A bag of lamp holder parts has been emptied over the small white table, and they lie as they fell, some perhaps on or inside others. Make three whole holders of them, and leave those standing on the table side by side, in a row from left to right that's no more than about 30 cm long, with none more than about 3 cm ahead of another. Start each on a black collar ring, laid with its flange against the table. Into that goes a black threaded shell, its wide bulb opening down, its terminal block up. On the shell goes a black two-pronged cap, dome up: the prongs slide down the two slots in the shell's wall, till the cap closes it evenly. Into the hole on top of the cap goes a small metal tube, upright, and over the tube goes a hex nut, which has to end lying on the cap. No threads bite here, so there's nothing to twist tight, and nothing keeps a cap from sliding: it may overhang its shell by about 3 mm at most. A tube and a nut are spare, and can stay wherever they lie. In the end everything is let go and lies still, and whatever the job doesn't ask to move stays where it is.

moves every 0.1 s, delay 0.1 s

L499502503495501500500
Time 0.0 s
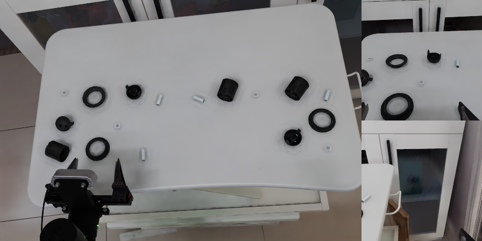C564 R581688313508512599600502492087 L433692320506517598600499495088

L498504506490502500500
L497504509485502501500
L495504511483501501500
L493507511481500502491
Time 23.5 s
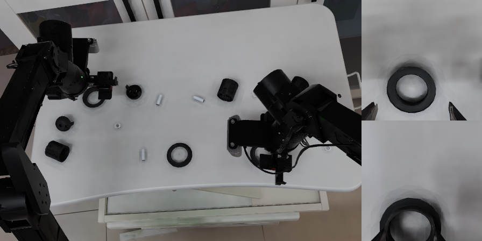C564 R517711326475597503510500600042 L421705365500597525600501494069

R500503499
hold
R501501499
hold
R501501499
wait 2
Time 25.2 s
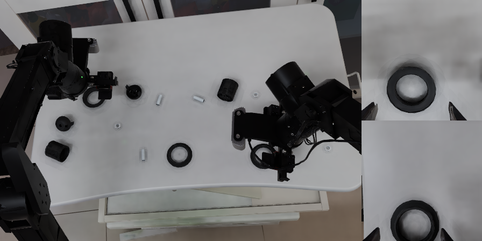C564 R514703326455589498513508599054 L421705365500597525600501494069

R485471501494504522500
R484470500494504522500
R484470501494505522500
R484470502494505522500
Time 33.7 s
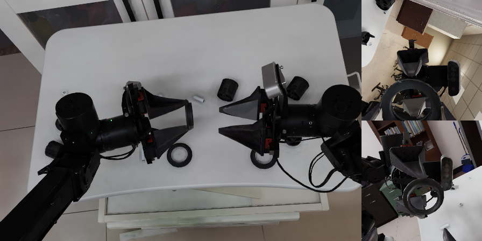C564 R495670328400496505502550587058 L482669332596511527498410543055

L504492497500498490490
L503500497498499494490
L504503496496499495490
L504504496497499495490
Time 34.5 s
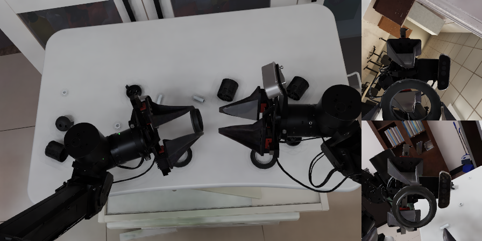C564 R495670328400496505502550587058 L485670329595497530481416550055

hold
hold
hold
R497500500
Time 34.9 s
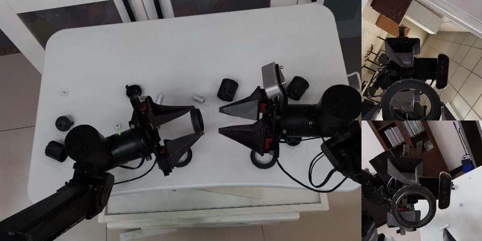C564 R495670328400496505502550587058 L485669329595495530480416550055

R494500501
R493501501
R493502501
R493502501499501500500
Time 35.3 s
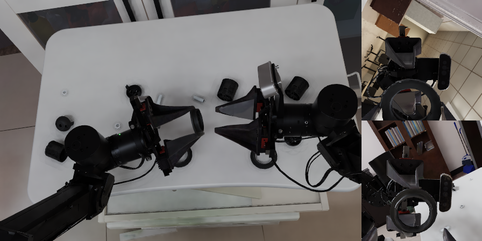C564 R493669328400496505502549587058 L485669329595495530480415549055

R493502501
R493502501
R492501501
R493500501
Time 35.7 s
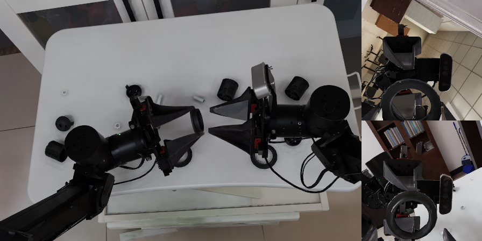C564 R490670329400496505502550587058 L485669329595495530480415549055

R493500501
R493501500
R493501500
R494501500500500500500
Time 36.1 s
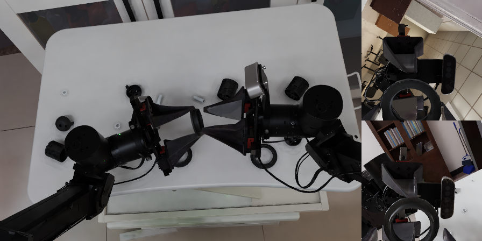C564 R488670329400496505502550586058 L485669329595495530480415549055

R496501500
R497501500
hold
R499500501500500500496
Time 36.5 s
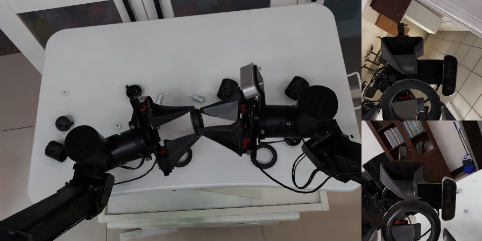C564 R486670329400496505502550586058 L485669329595495530480415549055

hold
R500501500500499500491
R500501500500499500493
hold
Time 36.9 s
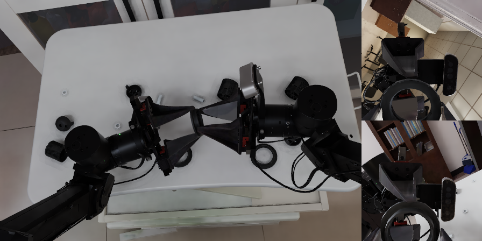C564 R486670329400496505502551586049 L485669329595495530480415549055

hold
hold
hold
R500500500500500500460
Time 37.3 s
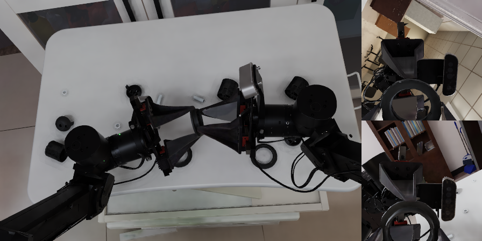C564 R486670329400496505502550586049 L485669329595495530480415549055

R500500500500500500460
R500500500500500500460
R501500500500500500460
R500500500500500500460
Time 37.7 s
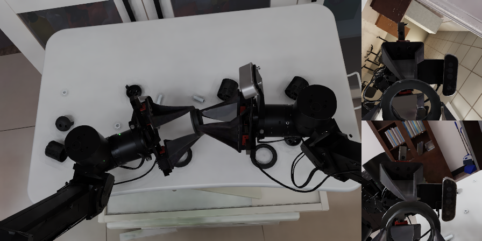C564 R486670329400496504502550586042 L485669329595495530480415549055

hold
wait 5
L500502500499500501516
L499504499498500501516
R501510500499500494490 L494511499494498505514
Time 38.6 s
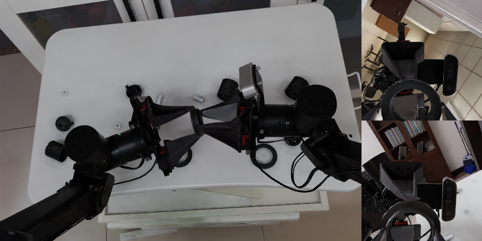C564 R486670329400496504502550586042 L485670329595496530480416550067

R502520499498500487490 L489515499491497508500
R504523498499500483490 L478519498489495512500
R506520498501500482490 L469520498489494513500
R505514499502500487490 L475515497492495510500
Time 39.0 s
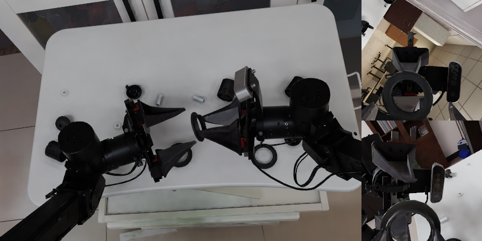C564 R487676328401511504509552585042 L479674328593509535486419557069

R505514499502501488490 L475514496492496510500
R505514499502501487490 L469513497493495512500
R504510500502500488490 L471511497494495511500
R505511499503500487490 L472512496493497512500
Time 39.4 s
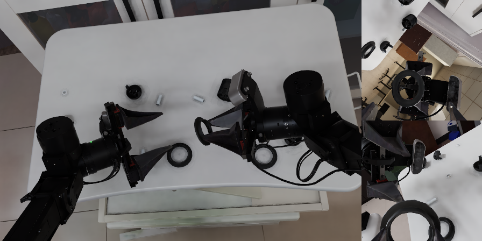C564 R489681328404526505518549585042 L468679329588525541493422562069

R505514499503500485490 L467511497492497514500
R504511498503500488490 L474509497494497511500
R504511498502500489490 L474511496493498511500
R504512498502500488490 L469511499492497512500
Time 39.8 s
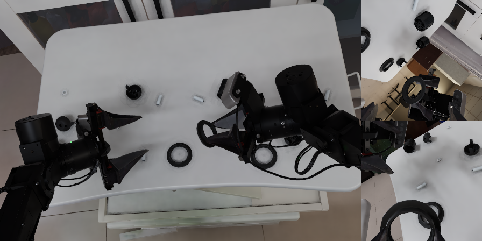C564 R490685328409541506525544586042 L457682329581541543501426567069

R504510498502499489490 L470509500493497511500
R504511498502499488490 L471511498492497510495
R504513498502500487490 L467511500491496510495
R504514498501500487490 L465511500491495510500
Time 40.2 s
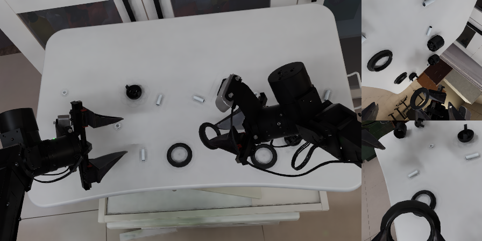C564 R491688329416554507532537587042 L443686331570557543509433574065

R505515498501499487490 L466512499491495509500
R505516498501499486490 L465512499490496509500
R505513498501500487490 L470510499491496508500
R505514497501500486490 L470510498490497508494
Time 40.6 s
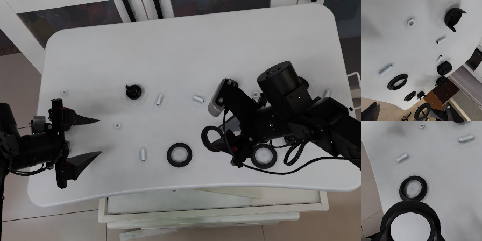C564 R492693329426567508537531587042 L430690332560569541512442581065

R505516498501500484490 L468511498489497508494
R504513497501499488490 L477508497491498506500
R505514497501499487490 L480507496490499505500
R506515498501500485490 L477507496489500506500
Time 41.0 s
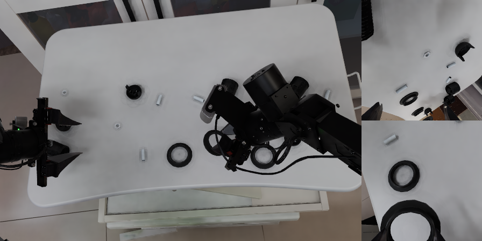C564 R494697329437577509542524588042 L420693333552578535515452586060

R506518498501500482490 L473509496487501507494
R507520497501500481490 L475509494485502507494
R508519497501500480490 L478507494485503506495
R508517496501500480490 L481506493485504506500
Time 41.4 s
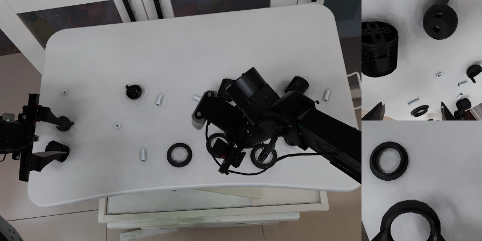C564 R495703329456589511546512588042 L410697334544587522521467592054

R506515497501500481490 L483505492485506505500
R505513497501499483490 L485505492485506505500
R504509497500499488490 L492502492489504502500
R503508497500500493490 L494501492489505502500
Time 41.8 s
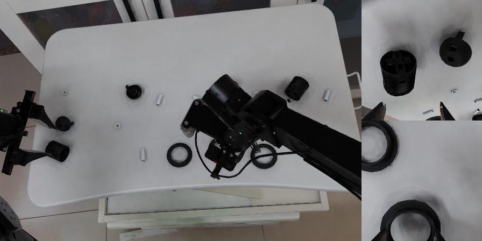C564 R495707329472595512547503588042 L404699334538592508529480594053

R501507498500500495490 L494500493488505502500
R500507498500500496490 L495501493488505502500
R500506498 L496500494490505502500
R502505498 L497500496492504501500
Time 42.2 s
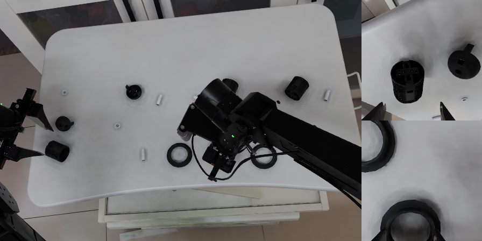C564 R494710329477596513547500588042 L400700334534594495536492593053

R502505498 L497500498493504501500
R501505497 L497500498492504501500
R502505497 L499499496494503500500
R502503497 L501498494496501499500
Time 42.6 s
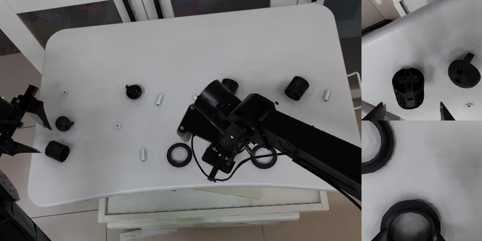C564 R494711329477596513547500588042 L399701336531594489540498592053

R503502497 L502497494497500499500
R503502497 L502497494
R503502497 L502497494
R502501498 L502497494
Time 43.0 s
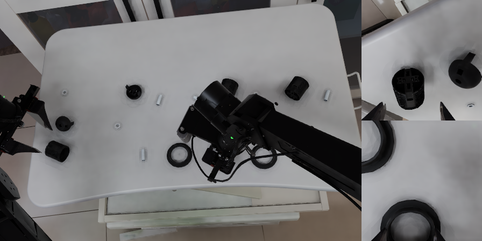C564 R494711329477597513547500588042 L399701336531594487541498591053

R502501498 L501498496
R502501498 L500498498
R502501498
R501501498
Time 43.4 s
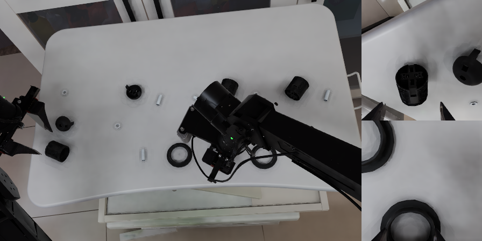C564 R494711329477597513547500588042 L399700335532594486541500591053

R501501498
R502501499
R501501499
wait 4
R501500499499499500515
R501500499500500499515
R503495499500497498512
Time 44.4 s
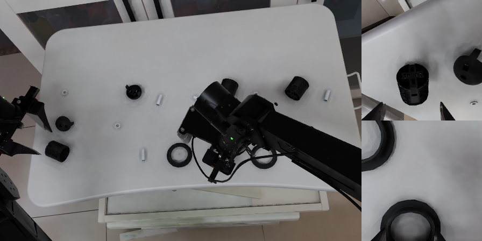C564 R495712328479597511547500588048 L399700335532594485541500591053

R501489502501495498500
R508482507502488495500
R513479514503483493500
R519482519504480492500
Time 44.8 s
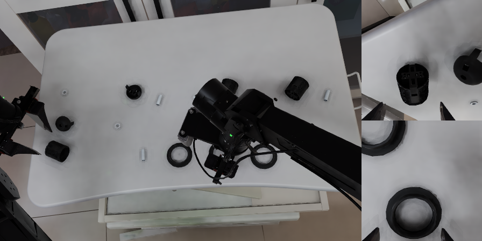C564 R497708327483598509538499592054 L399700335532594485541500591053

R522487522504479492500
R523490522504479492500
R522491523504479492500
R522492524504479492500
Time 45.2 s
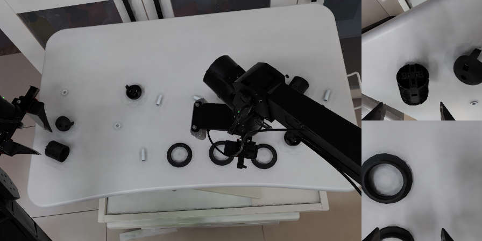C564 R506703334492599508514494599054 L399700335532594485541500591053

R522494524504479492500
R523495523504479492500
R523495523504479492500
R522495524504479492500
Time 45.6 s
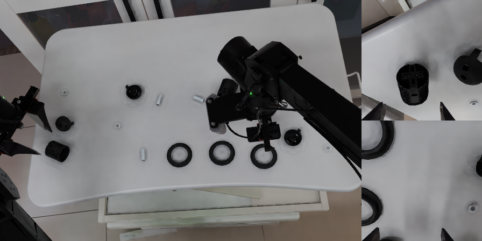C564 R515702342500600509489491599054 L399700335532594485541500591053

R522496524504479492500
R520496522504480492500
R519496521505480492500
R517497520505480491500
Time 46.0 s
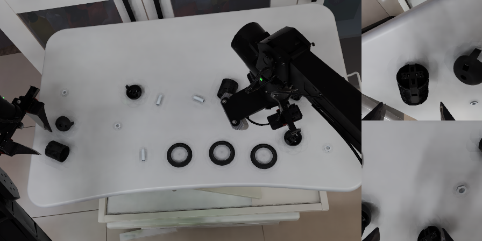C564 R524701349508599512464492593054 L399700335532594485541500591053

R515497520505480492500
R508497515504487495500
R506497514504487495500
R507498514504486494500
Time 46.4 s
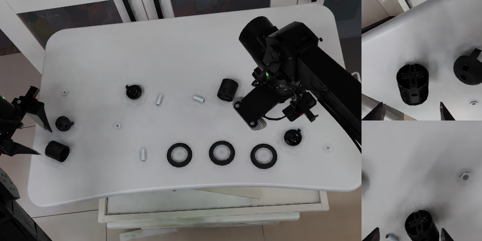C564 R529700353514598517444494582054 L399700335532594485541500591053

R506498513504488495500
R506498512503489496500
R506498511503489496500
R506497511504489495500
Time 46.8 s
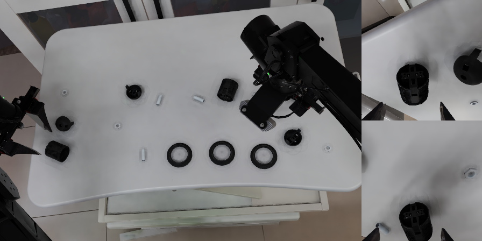C564 R531701356518596520431497573054 L399700335532594485541500591053

R504496509504491496500
R505495509504490496500
R506495508504488496500
R505494508503490497500
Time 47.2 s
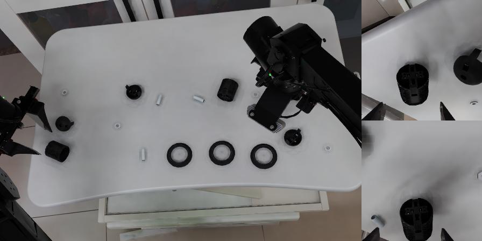C564 R533702356521595523424501565054 L399700335532594485541500591053

R502494508503495499500
R500494507503498500500
R499493506504499500500
R499494506504500501500
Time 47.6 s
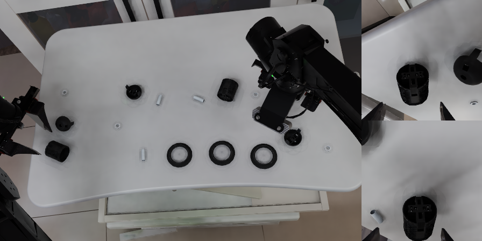C564 R535702357521595524420503560054 L399700335532594485541500591053

R499494506503500501500
R500496504
R500497502
hold
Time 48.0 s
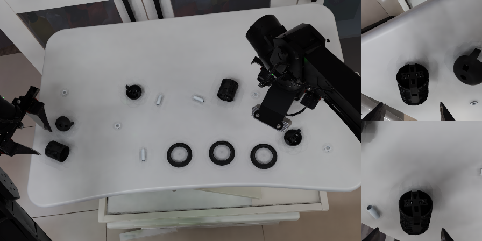C564 R534701358521594526420501560054 L399700335532594485541500591053

hold
L501503500
L501506500
L501509501501501501500
L501507501
L501506501
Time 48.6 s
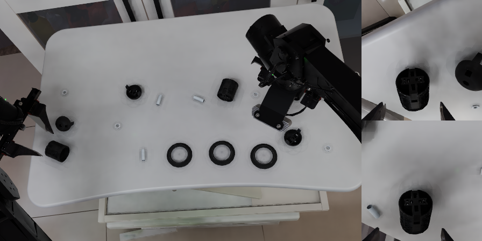C564 R534701358521594526420501560054 L399702334532594485541500591053

L502506500
L502507500
L502505500
L501505500
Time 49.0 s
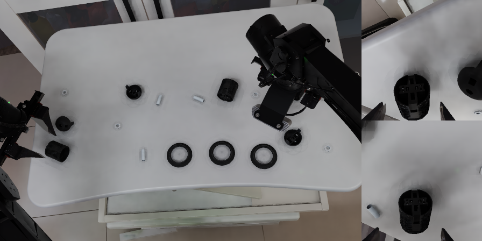C564 R534700358521594526420501560054 L400705334531594486542500591053

L502506500
L502507500
L502505500
L502504500
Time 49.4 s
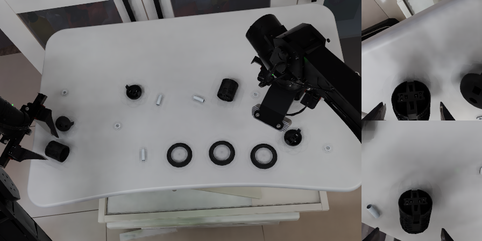C564 R534700358521594526420501560054 L400708334531594486542500591053

L502505500
L502507499
L502505500
L502503500500501500500
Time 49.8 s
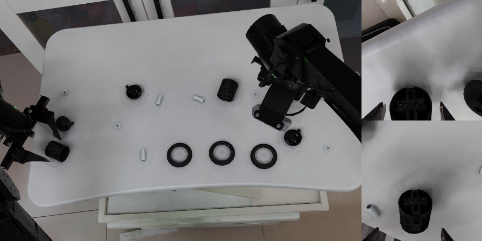C564 R534700358521594526420501560054 L401710334531594486542500591053

L502502499
L502502499
L501502499
L501501500500500500490
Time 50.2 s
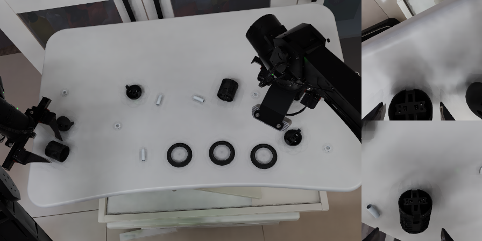C564 R534700358521594526420501560054 L401710333531594485542500591053

L501500499500500500490
L501500500500500500460
L501500500500500500460
L501500500500500500465
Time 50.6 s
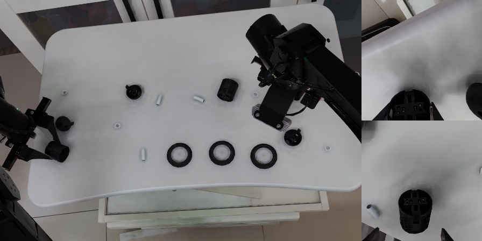C564 R534700358521594526420501560054 L401710333531594485542500591036

L500500500500500500465
L500500500500500500465
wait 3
L500495501502501501490
L499490502504502503490
L510484500509506507490
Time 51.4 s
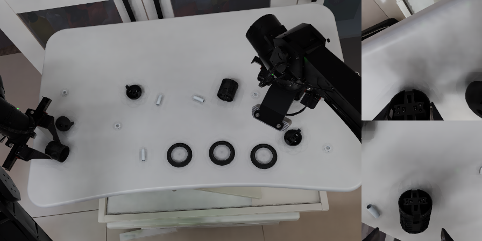C564 R534700358521594526420501560054 L401709334530594487543499590036

L520482498513510510490
L529484497515512511490
L531488497515511512490
L518495500509506508490
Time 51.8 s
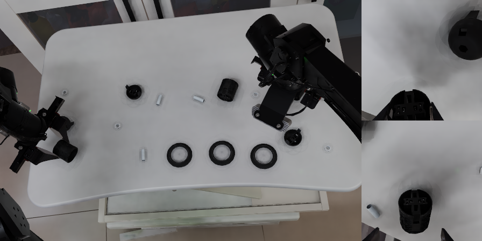C564 R534700358521594526420501560054 L410703331519598498554491584036

L519496500509506508490
L524497496511507509490
L521495498509506506490
L520495500510506507490
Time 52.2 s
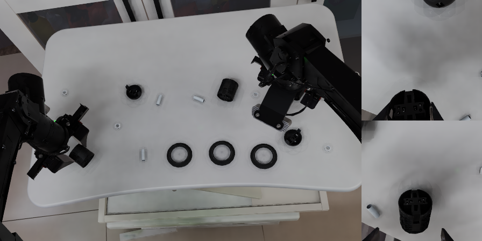C564 R534700358521594526420501560054 L420701328510599509564487576036

L525497497511507510490
L521496498509506507490
L519496500510505507490
L524497498512506510490
